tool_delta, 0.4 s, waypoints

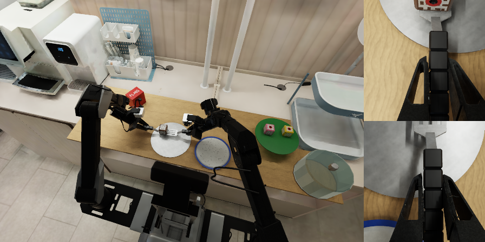R 32 806 506, -62 76 17, 18 -8 98, 16. L -184 821 542, 72 68 -9, -12 0 -99, 16. Camera 904, 0 82 58, 100 0 0

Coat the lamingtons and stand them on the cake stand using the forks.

R500506467498500500484 L509500487500509499484
